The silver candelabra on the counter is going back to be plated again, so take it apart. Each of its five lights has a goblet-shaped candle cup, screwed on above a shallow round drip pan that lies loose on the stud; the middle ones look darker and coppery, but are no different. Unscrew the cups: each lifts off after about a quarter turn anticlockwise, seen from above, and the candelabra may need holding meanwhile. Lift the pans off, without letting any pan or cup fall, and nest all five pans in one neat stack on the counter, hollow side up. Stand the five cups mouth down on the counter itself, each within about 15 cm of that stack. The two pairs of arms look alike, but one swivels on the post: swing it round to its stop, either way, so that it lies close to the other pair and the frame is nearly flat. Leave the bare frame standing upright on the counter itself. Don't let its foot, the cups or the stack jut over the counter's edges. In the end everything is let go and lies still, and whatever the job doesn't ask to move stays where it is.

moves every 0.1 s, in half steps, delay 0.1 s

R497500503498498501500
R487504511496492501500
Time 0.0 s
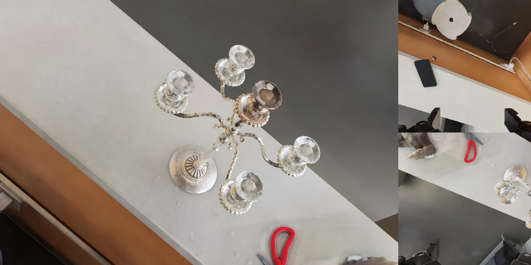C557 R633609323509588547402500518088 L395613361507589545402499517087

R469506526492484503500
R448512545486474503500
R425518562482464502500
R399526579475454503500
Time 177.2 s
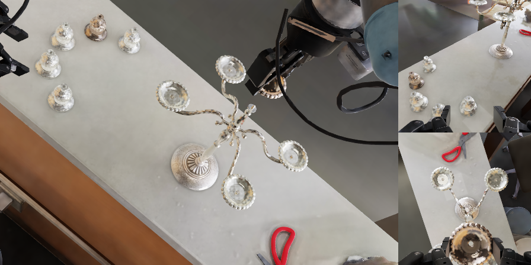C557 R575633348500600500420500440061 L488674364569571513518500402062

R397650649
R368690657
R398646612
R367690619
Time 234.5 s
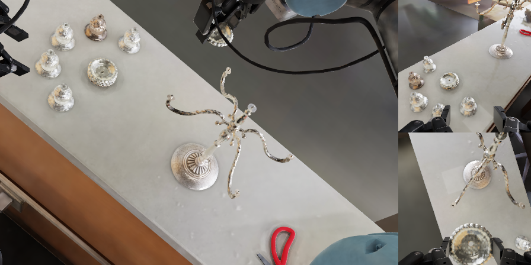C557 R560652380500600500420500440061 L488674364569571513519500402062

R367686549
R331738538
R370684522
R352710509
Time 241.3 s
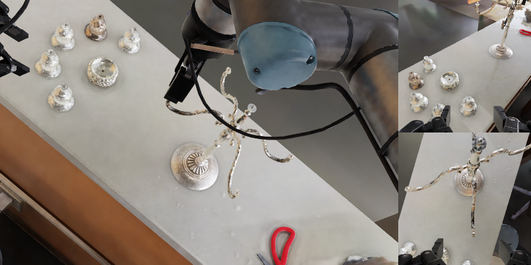C557 R549655354500600500468500405078 L488674364569571513519500402062

R503496497
hold
hold
hold
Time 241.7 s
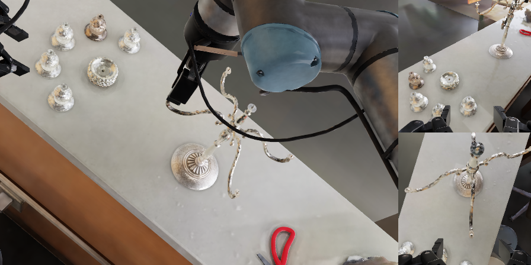C557 R549655353500600500470500405078 L488674364569571513519500402062

hold
R497510499500500500460
R497522497500498500460
R497532497500498500460
R494540496
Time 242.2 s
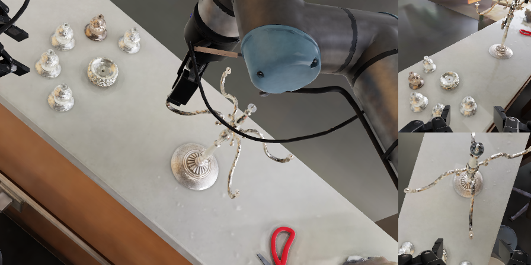C557 R549656353500600500470500405073 L488674364569571513519500402062

R494544496500496500468
R494548496500494500482
R494548496
R495548498
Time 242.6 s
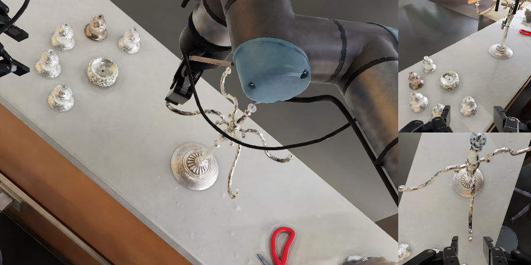C557 R549660352500600500471500404038 L488674364569571513519500402062

R495548498
R497548499
R502538510500510500488
R506526521500522500488
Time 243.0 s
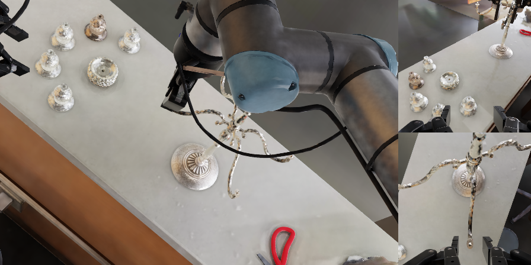C557 R548666352500600500472500404037 L488674364569571513519500402062

R507516525500524500488
R512510532500532500490
R514504539500536500495
R513502536500532500500
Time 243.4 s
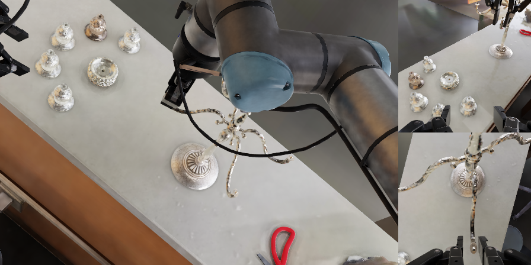C557 R549668354500600500463500407025 L488674364569571513519500402062

R516502537500536500500
R518502538500538500500
R518500532500534500500
R521500533500536500500
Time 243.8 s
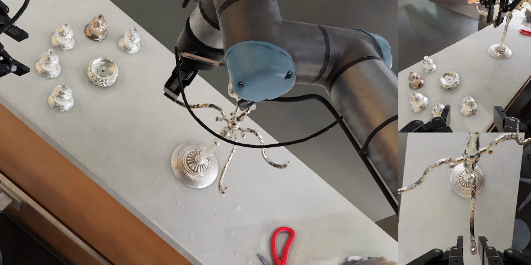C557 R551668359500600500450500414024 L488674364569571513519500402062

R523500534500538500500
R520500531500534500500
R524502532500536500500
R527502533500538500500
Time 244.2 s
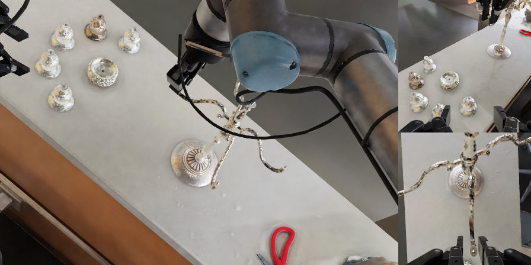C557 R554668362500600500437500422024 L488674364569571513519500402062

R523502528500534500500
R527502528500536500500
R530500530500538500500
R526500525500534500500
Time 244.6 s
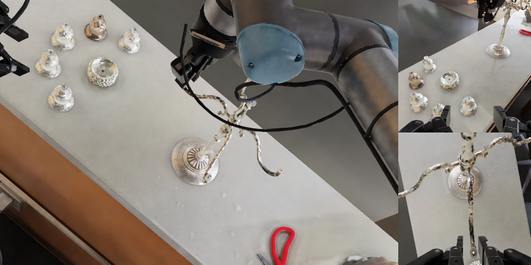C557 R557668366500600500427500432024 L488674364569571513519500402062

R530500525500536500500
R533500526500540500500
R529502521500534500500
R532502522500536500500
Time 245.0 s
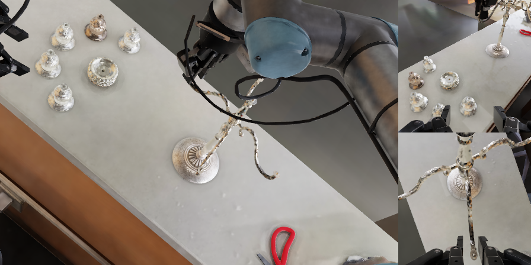C557 R561668369500600500417500444024 L488674364569571513519500402062

R534502522500538500500
R530502519500534500500
R530500517500532500500
R529500515500530500500
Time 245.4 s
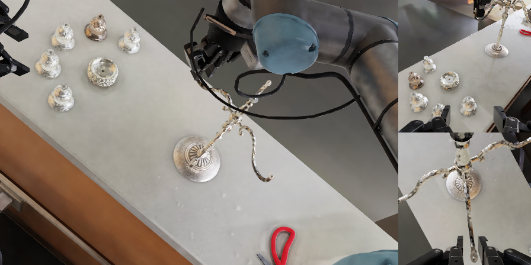C557 R564668371500600500410500457024 L488674364569571513519500402062

R526500512500526500500
R521502510500522500500
R515502507500516500500
R511502507500510500500
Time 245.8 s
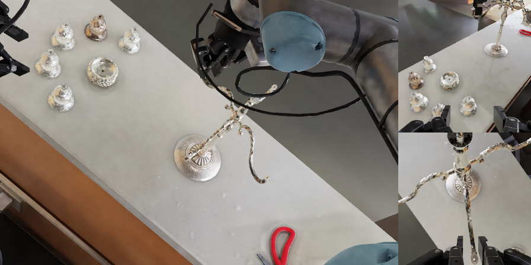C557 R568668372500600500405500467024 L488674364569571513519500402062

R506500504500506500512
R503500503500504500512
R501498504500502500512
R501498502500502500512
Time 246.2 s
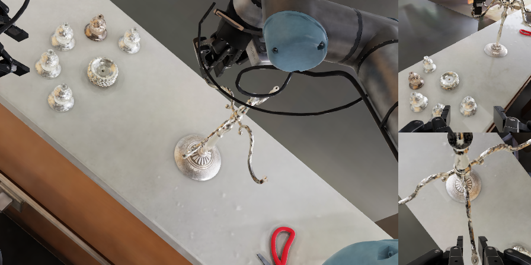C557 R569668373500600500404500471028 L488674364569571513519500402062

R501488502500500500505
R501476502
R501466502
R499458503
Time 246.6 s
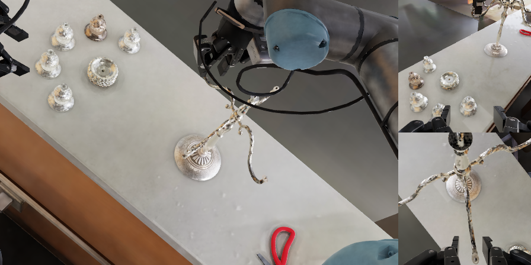C557 R569667373500600499404500471036 L488674364569571513519500402062

R499452503
R498450501
R498460501
R500472500
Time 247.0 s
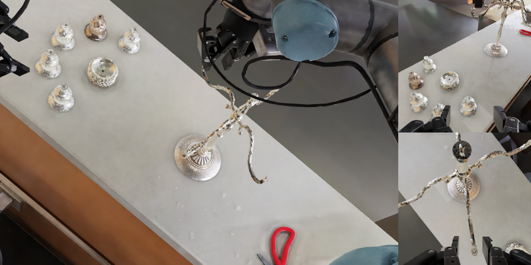C557 R569662373500600500404500471036 L488674364569571513519500402062

R500484500
R498490501
R498494501
R498496501
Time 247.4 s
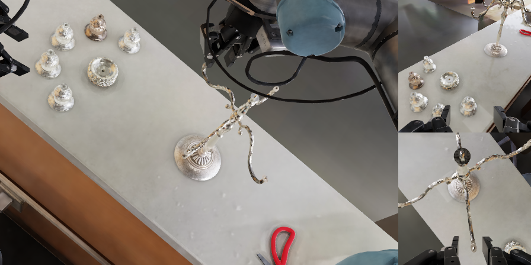C557 R569660373500600500404500471036 L488674364569571513519500402062

hold
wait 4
R504500501500504500500
R518498502500518500500
R539496501500536500500
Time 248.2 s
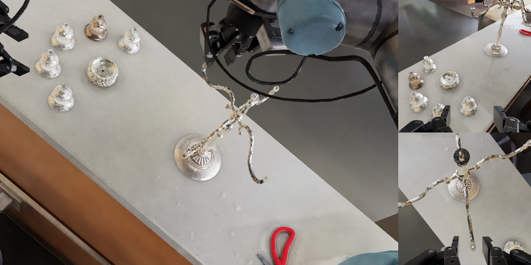C557 R569659373500600500404500471036 L488674364569571513519500402062

R562492501500556500500
R584490497500576500500
R600488493500594500500
R614488490498606501500
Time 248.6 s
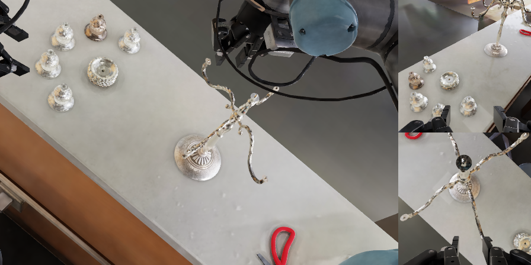C557 R575658373500600500400500491036 L488674364569571513519500402062

R619486488498614501500
R620486484498616501500
R615488482500612500500
R604488481500602500500
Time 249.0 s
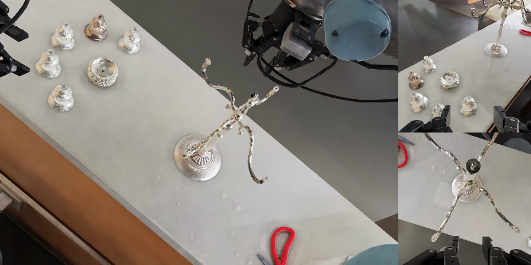C557 R589656372500600500407500536036 L488674364569571513519500402062

R587492483500586500500
R565494485500566500500
R543498489498544501500
R527500492498526501500
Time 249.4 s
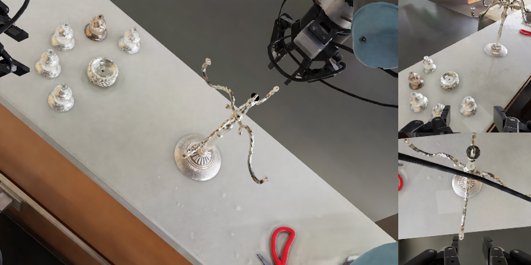C557 R599655370500600500426500568036 L488674364569571513519500402062

R515502495498514501500
R508502497500506500500
R504502499
hold
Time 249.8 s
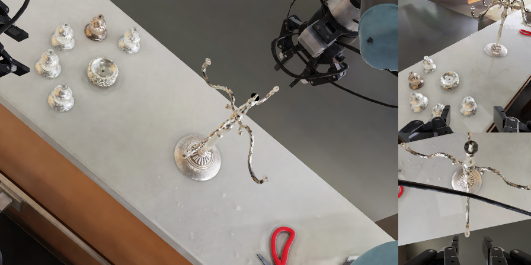C557 R602654370500600500432500573036 L488674364569571513519500402062

hold
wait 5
R500510500
R500520500
R500532500
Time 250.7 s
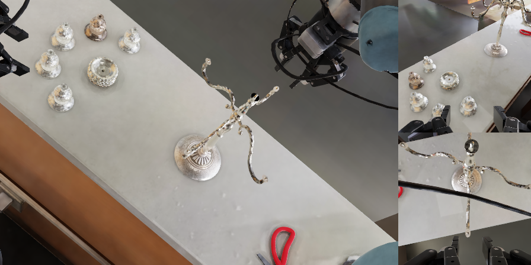C557 R602655370500600500432500574036 L488674364569571513519500402062

R500540500
R501546502
R501548502
R501548502
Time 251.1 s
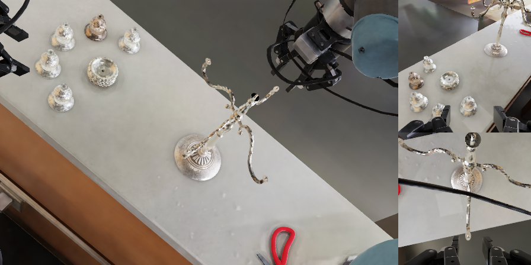C557 R602659370500600500432500574036 L488674364569571513519500402062

R501548502
R500548500
R500548500
R493536509498488501488
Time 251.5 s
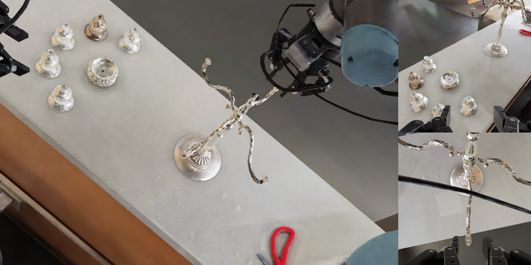C557 R602664370500600500432500574036 L488674364569571513519500402062

R483526517498478501488
R483516517498478501488
R474508522500470500490
R471504526500466500495
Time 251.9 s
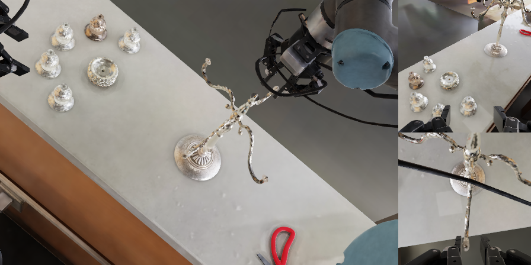C557 R601668371500600500428500569027 L488674364569571513519500402062

R474502522500470500500
R470502524500466500500
R468500522500464500500
R473500519500470500500
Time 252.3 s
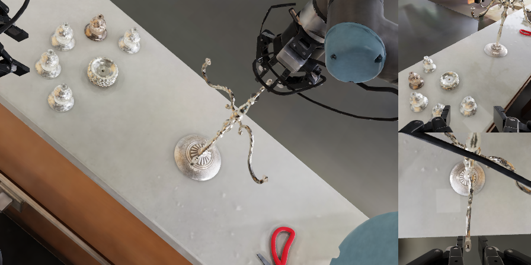C557 R597668374500600500418500558024 L488674364569571513519500402062

R469500520500468500500
R466500519500464500500
R472502517500470500500
R468502516500466500500
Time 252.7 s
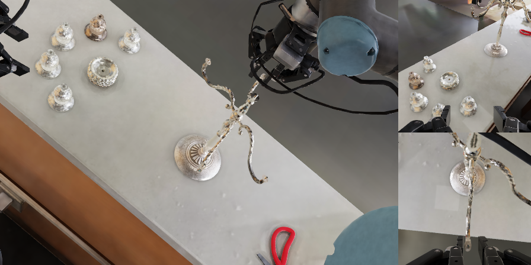C557 R594668376500600500412500547024 L488674364569571513519500402062

R463502516500464500500
R469502514500470500500
R464500513498468501500
R462500512498464501500
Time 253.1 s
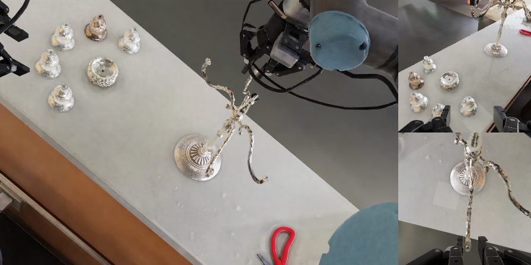C557 R590668378500600500406500535024 L488674364569571513519500402062

R467500510498470501500
R465500509500466500500
R460502508500464500500
R469502507500470500500
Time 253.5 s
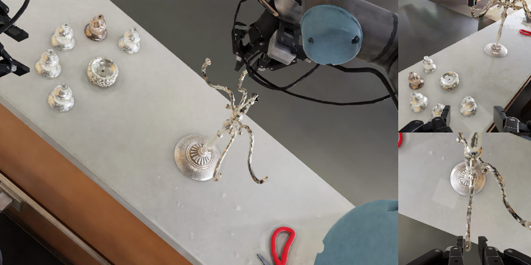C557 R586668379500600500402500522024 L488674364569571513519500402062

R464502507500468500500
R462500506500464500500
R468500505500470500500
R463500503500466500500
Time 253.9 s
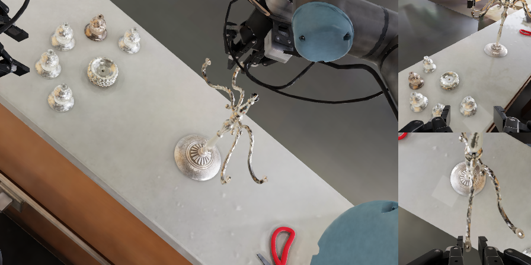C557 R582668379500600500400500508024 L488674364569571513519500402062

R462500501500466500500
R466502500500470500500
R468502499500472500500
R470502498500472500500
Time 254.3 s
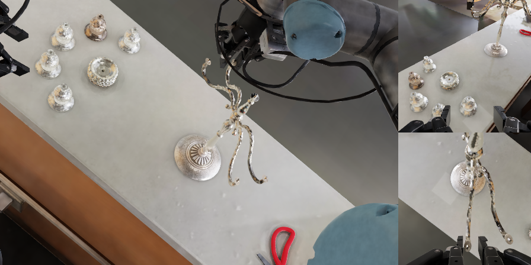C557 R578668379500600500400500495024 L488674364569571513519500402062

R474500499500476500500
R477500500500480500500
R483500500500484500500
R487500500500490500500
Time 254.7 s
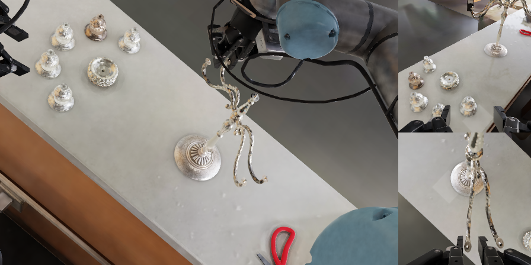C557 R575668379500600500401500485024 L488674364569571513519500402062

R491500499500492500512
R494500500500496500512
R496500501500498500512
R496498501500498500512
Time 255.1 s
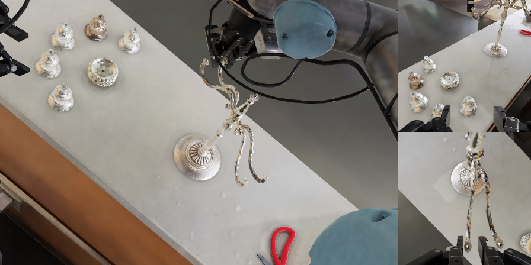C557 R574668379500600500402500481028 L488674364569571513519500402062

R498488501500500500505
R498476501
R500466500
R500458500
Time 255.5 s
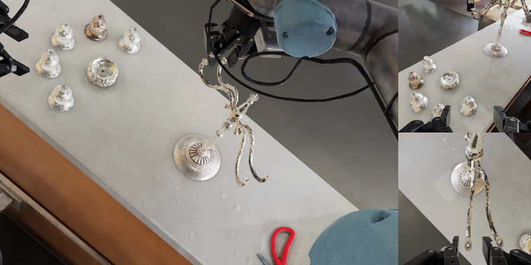C557 R574667379500600500402500481036 L488674364569571513519500402062

R500452500
R500450500
R500460500
R500472500
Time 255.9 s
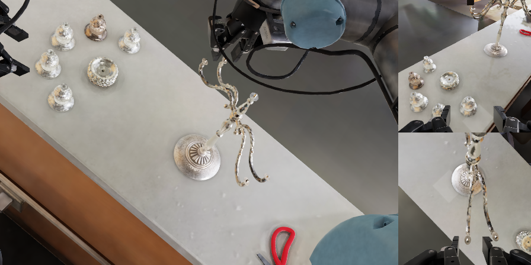C557 R574662379500600500402500481036 L488674364569571513519500402062

R500482500
R500490500
R502494499
R502498499
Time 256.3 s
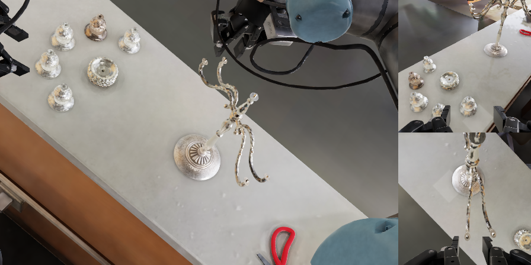C557 R573659379500600500402500481036 L488674364569571513519500402062

hold
hold
hold
R500504500
R500504500
R500504500
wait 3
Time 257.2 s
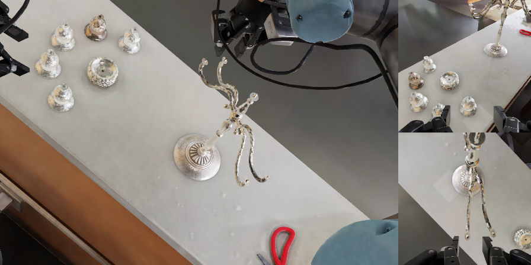C557 R574659379500600500402500481036 L488674364569571513519500402062

R499492504
R502464516
R503424533
R505378547
R507342555
R508320552
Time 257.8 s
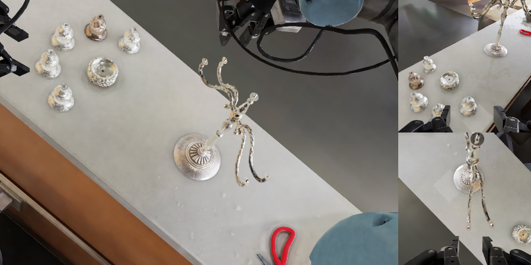C557 R574652382500600500402500481036 L488674364569571513519500402062

R507316542
R507332530
R504368518
R503410509
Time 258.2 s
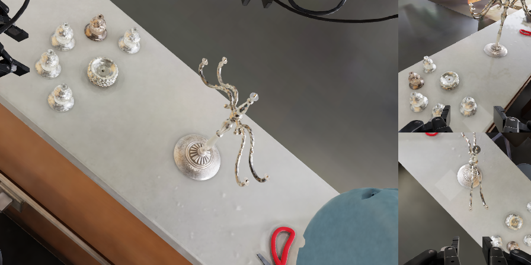C557 R575631388500600500402500481036 L488674364569571513519500402062

R502446506
R501472502
R501486502
R500492500
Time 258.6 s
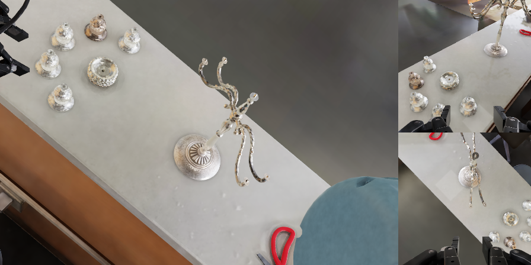C557 R575623389500600500402500481036 L488674364569571513519500402062

R500496500
hold
hold
hold
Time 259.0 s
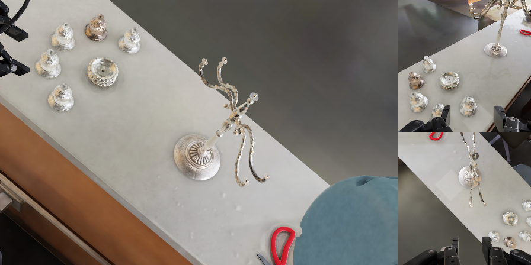C557 R575622389500600500402500481036 L488674364569571513519500402062

hold
hold
hold
hold
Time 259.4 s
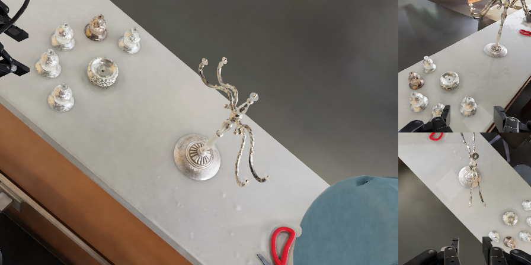C557 R575622389500600500402500481036 L488674364569571513519500402062

hold
hold
hold
hold
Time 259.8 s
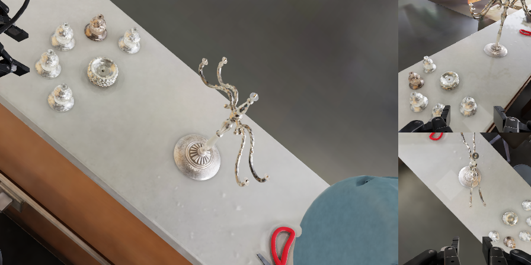C557 R575622389500600500402500481036 L488674364569571513519500402062

hold
hold
hold
hold
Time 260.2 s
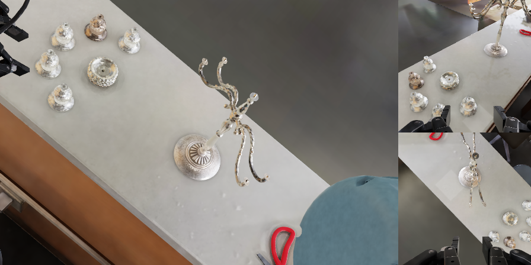C557 R575622389500600500402500481036 L488674364569571513519500402062

done
